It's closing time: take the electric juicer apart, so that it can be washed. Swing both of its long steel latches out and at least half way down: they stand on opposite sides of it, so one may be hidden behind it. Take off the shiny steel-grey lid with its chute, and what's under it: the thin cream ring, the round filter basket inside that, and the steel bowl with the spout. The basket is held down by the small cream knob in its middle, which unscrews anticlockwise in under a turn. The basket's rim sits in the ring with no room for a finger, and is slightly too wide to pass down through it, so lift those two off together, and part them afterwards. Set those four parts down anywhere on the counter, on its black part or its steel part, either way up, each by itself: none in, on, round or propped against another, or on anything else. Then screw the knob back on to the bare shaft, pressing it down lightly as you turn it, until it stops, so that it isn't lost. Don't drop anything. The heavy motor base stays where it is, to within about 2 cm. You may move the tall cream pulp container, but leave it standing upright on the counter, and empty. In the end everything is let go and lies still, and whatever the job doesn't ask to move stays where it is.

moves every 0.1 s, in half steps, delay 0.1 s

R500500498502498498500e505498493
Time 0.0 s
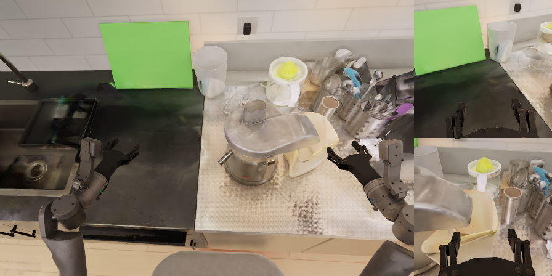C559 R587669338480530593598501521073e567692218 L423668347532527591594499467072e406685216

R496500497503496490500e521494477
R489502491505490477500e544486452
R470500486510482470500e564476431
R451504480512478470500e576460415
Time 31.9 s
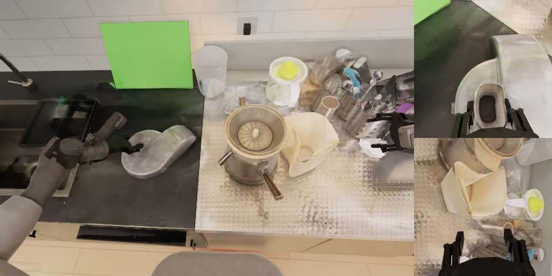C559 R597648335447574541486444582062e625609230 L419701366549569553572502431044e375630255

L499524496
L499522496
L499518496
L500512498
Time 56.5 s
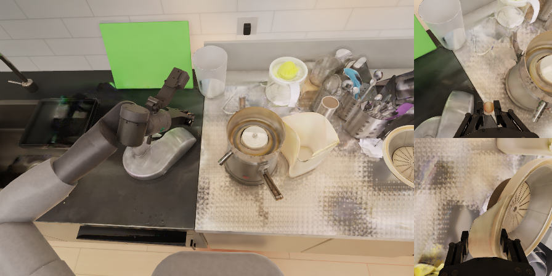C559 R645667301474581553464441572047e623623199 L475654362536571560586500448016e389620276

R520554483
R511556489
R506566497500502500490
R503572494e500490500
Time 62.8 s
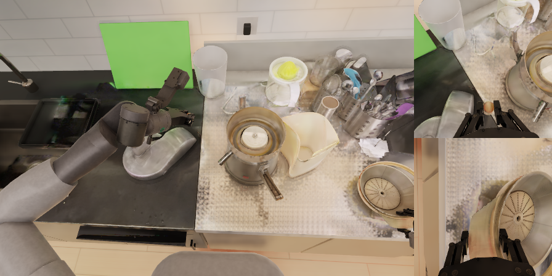C559 R638717293466582547497449586047e625620205 L475654362536571560586500448016e389620276

R497512506492500499500
R498510500494500499508
R498512498492500499500
R497516496490500497500
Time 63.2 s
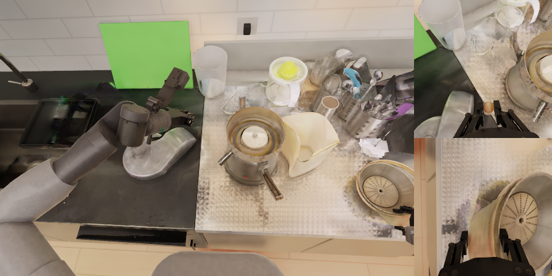C559 R637718295466583544498453588049e625620209 L475654362536571560586500448016e389620276

R499514496492498497500
R499514494490498499500
R497516494488500500500
R497514494492500497500
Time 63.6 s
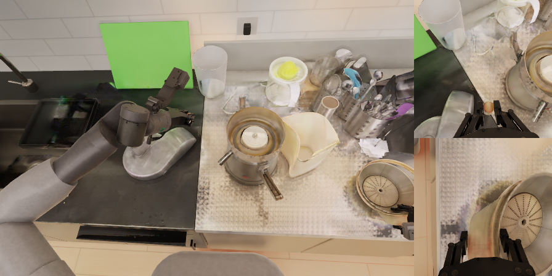C559 R637719296466585540497456590050e626620211 L475654362536571560586500448016e389620276

R499512490496498499508
R500510488
R500510488
R500510488
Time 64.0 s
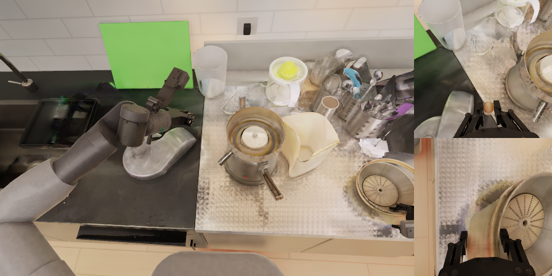C559 R636720296467586539497458591050e626620212 L475654362536571560586500448016e389620276

R500510488
R500510488
R500510488
R501506492496500499514
R501504494
R501502496496498499496
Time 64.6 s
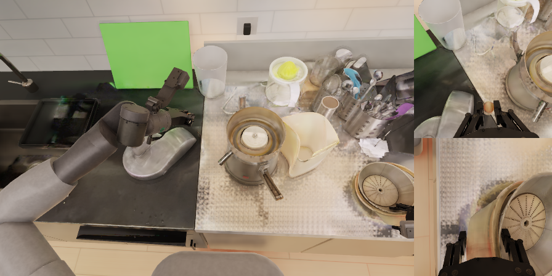C559 R636720296467586538497459591054e626620212 L475654362536571560586500448016e389620276

R500500502500500500495
R500500500500500500495
hold
hold
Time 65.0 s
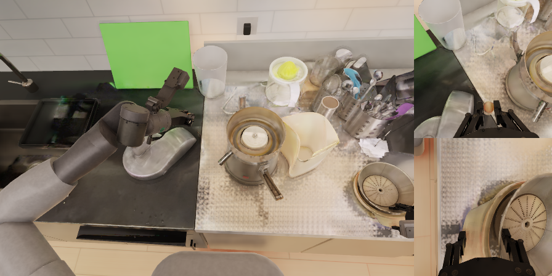C559 R636720296467587537497460591056e626620213 L475654362536571560586500448016e389620276

R504500497
hold
hold
hold
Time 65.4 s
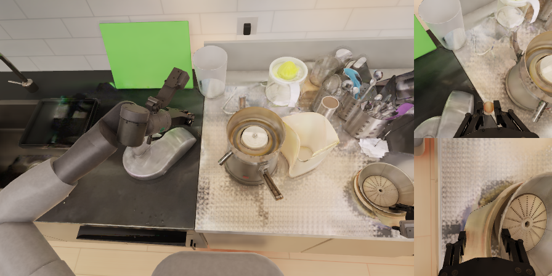C559 R636720296467587537497460592055e626620212 L475654362536571560586500448016e389620276

hold
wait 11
R502494502509504489500
R504490503517508480500
R501482504523510479500
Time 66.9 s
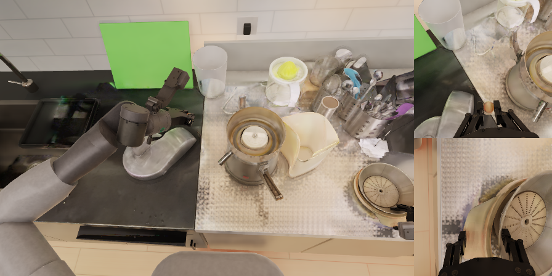C559 R638720295473587540496457590055e625620209 L475654362536571560586500448016e389620276

R497480508523510479500
R497480508523510479500
R497480508521510479500
R496488503513506488500
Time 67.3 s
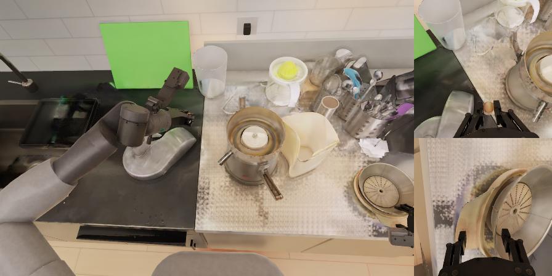C559 R639717296492583556494444583055e622619197 L475654362536571560586500448016e389620276

R492494501
R498498502e503492506
Re503492506
hold
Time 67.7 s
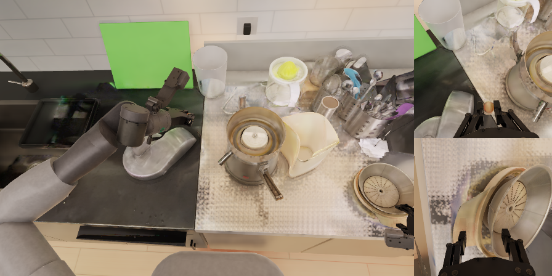C559 R639716296495581559493441580055e621619193 L475654362536571560586500448016e389620276

hold
hold
hold
hold
R490490503500510500486
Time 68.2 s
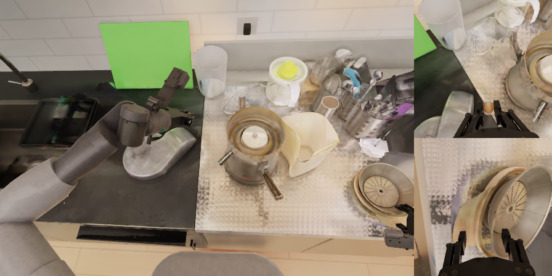C559 R639716297495581559493441581055e621618193 L475654362536571560586500448016e389620276

R482480504500520500486
R480480503500518502463
R486482504502514502470
R494490503502506500482
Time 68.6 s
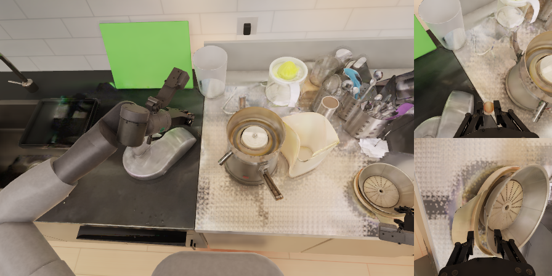C559 R636713297502581559503441581024e620618191 L475654362536571560586500448016e389620276

R496494501e500490502
R501500504e503490510
R499508504
R501512506
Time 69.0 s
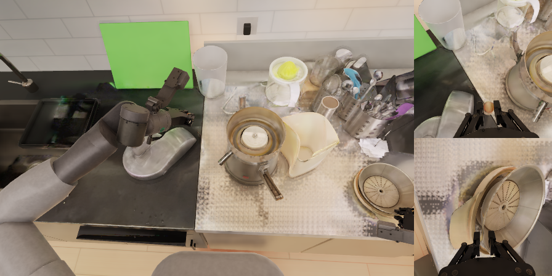C559 R635712298503580559504441580013e620617191 L475654362536571560586500448016e389620276

R501514504
R501512504
R501510504
R500506502498502500487
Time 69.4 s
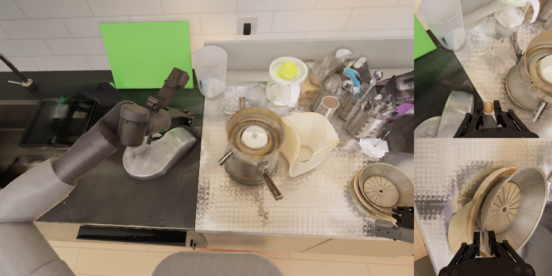C559 R635714299503580559504441580013e621617193 L475654362536571560586500448016e389620276

R500502500498502500487
R500500500500500500495
hold
hold
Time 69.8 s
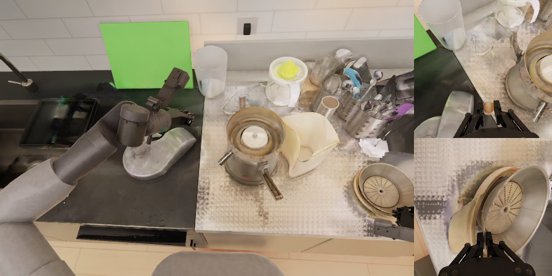C559 R636715299503581559505441581004e621617193 L475654362536571560586500448016e389620276

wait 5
R500472500
R500444500
R503424508
R501422510
R501450508e494484489
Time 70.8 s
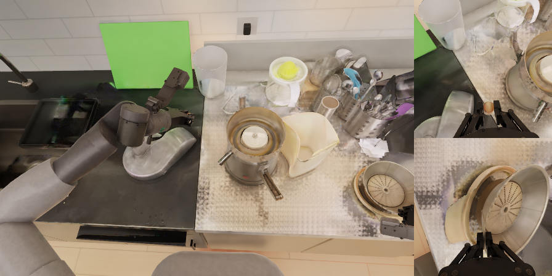C559 R635706298503582557505443582004e619617189 L475654362536571560586500448016e389620276

R501478510e500484500
hold
R500498502
R501494504
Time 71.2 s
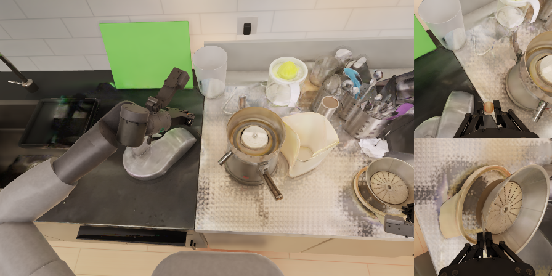C559 R635702298503581558505442581004e619615188 L475654362536571560586500448016e389620276

R501494504
R501496504
hold
hold
